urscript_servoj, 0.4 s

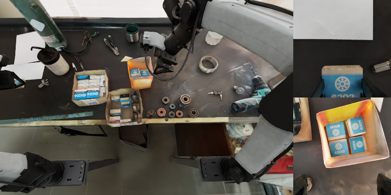R joints 27 116 104 -63 -22 -57, 374 -54 152, 5 44 -90, 100 -6 2, 82. L joints 39 108 71 -33 12 29, 346 542 60, 40 4 -91, 12 -99 1, 41. Camera 52 -2 548, 41 -3 -91, -2 -100 2
servoj([0.4644, 2.0309, 1.8179, -1.0965, -0.3815, -1.0035]) # right
rq_move(43) # right
servoj([0.6791, 1.8784, 1.2318, -0.5686, 0.2169, 0.5136]) # left
rq_move(150) # left

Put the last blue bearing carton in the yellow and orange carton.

servoj([0.4284, 1.9210, 1.6374, -1.0024, -0.3189, -0.8217]) # right
rq_move(70) # right
servoj([0.5543, 1.7550, 1.1739, -0.6342, 0.2407, 0.5639]) # left
rq_move(160) # left
